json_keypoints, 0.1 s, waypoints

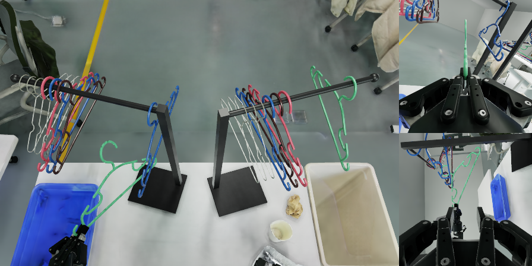R 224 -180 344, 50 87 -4, -8 0 -100, 39. L 299 312 398, 94 -34 -8, -29 -88 38, 6. Camera 159 -25 1223, 48 2 -88, 2 -100 -1
{"right": {"points": [164.5, -284.3, 349.0, 226.4, -180.3, 373.8, 221.5, -180.1, 314.7]}, "left": {"points": [186.5, 352.8, 406.9, 295.5, 301.1, 402.7, 302.8, 323.7, 393.0]}}

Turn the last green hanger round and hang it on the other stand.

{"right": {"points": [165.0, -285.3, 348.8, 225.8, -180.7, 373.9, 220.4, -180.3, 314.4]}, "left": {"points": [214.2, 327.4, 410.1, 325.6, 283.3, 422.4, 331.6, 302.0, 418.5]}}
